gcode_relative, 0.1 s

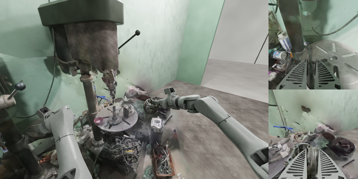R 767 -148 106, 80 39 -45, 43 -90 -2, 35. L 541 605 31, 29 78 -56, 94 -34 1, 26. Base. Camera 29 25 546, 91 -1 -42, 0 -100 1

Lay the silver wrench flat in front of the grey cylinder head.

T1 G91 G1 X0.0 Y0.0 Z0.0 A0.0 B0.0 C0.0 S0.0
T2 G91 G1 X-0.1 Y1.5 Z-1.8 A-0.2 B0.2 C0.5 S27.7
